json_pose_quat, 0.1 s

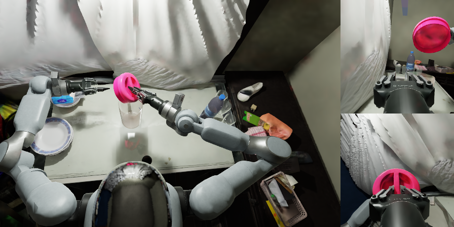R 483 18 417, 63 76 -15, 53 -57 -63, 17. L 576 143 281, 10 -99 -6, -99 -11 11, 32. Camera 7 -6 1165, 41 -17 -89, -7 -99 15
{"right": {"position": [0.483, 0.018, 0.417], "rotation": [0.459, -0.757, -0.068, -0.461], "gripper": 0.017}, "left": {"position": [0.576, 0.143, 0.281], "rotation": [0.489, 0.565, -0.456, 0.483], "gripper": 0.032}}

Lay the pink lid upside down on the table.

{"right": {"position": [0.483, 0.015, 0.416], "rotation": [0.499, -0.728, -0.056, -0.466], "gripper": 0.000}, "left": {"position": [0.554, 0.141, 0.303], "rotation": [0.522, 0.540, -0.435, 0.498], "gripper": 0.033}}
